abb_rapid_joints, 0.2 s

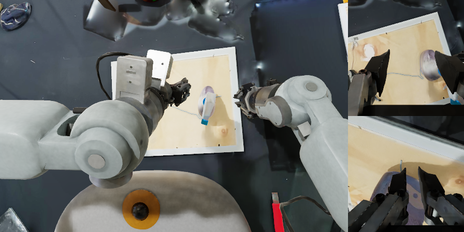R joints -49 47 -8 79 147 -7 51, 395 -242 85, 16 33 -93, -93 -27 -26, 14. L joints -4 -75 67 -103 -119 7 -78, 421 -87 296, 46 -11 -88, -24 -97 0, 55. Camera 289 -187 848, 8 17 -98, -1 -98 -18
T_ROB_R: MoveAbsJ [-48.6,46.8,-7.6,79.3,147.4,-7.3,50.8], vmax, fine, tool0;
T_ROB_R: g_MoveTo 14.2;
T_ROB_L: MoveAbsJ [-3.5,-74.7,67.1,-103.3,-119.3,6.6,-78.2], vmax, fine, tool0;
T_ROB_L: g_MoveTo 55.0;

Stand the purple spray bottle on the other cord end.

T_ROB_R: MoveAbsJ [-52.1,44.0,-1.8,84.3,148.2,-8.4,53.9], vmax, fine, tool0;
T_ROB_R: g_MoveTo 14.7;
T_ROB_L: MoveAbsJ [-6.0,-67.3,66.0,-105.1,-120.3,10.5,-73.9], vmax, fine, tool0;
T_ROB_L: g_MoveTo 56.0;
